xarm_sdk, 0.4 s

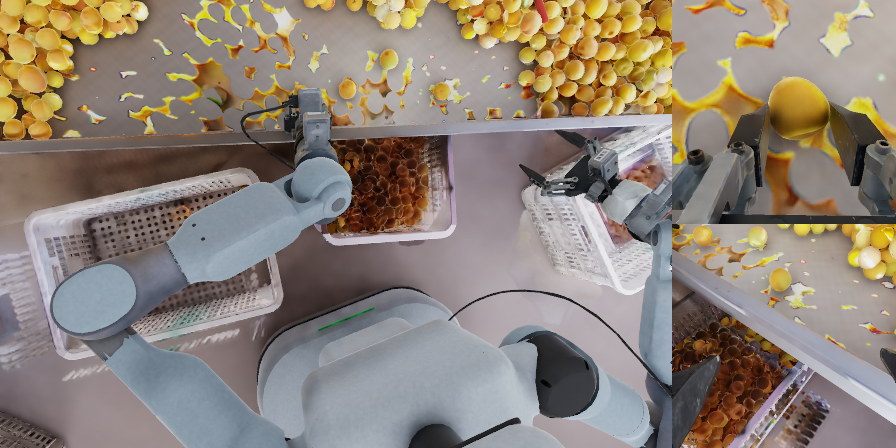R 304 -447 531, 75 30 -59, 39 -92 3, 101. L 569 -56 417, 68 -18 -71, -26 -97 0, 36. Camera 348 91 1318, -6 -13 -99, -34 -93 15
right.set_servo_cartesian([304.3, -447.3, 530.8, 177.4, -54.0, 25.2])
right.set_gripper_position(850)
left.set_servo_cartesian([569.3, -55.7, 416.6, 179.9, -44.8, -14.9])
left.set_gripper_position(304)

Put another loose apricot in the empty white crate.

left.set_servo_cartesian([551.4, -49.9, 450.8, 180.0, -44.9, -14.9])
left.set_gripper_position(267)
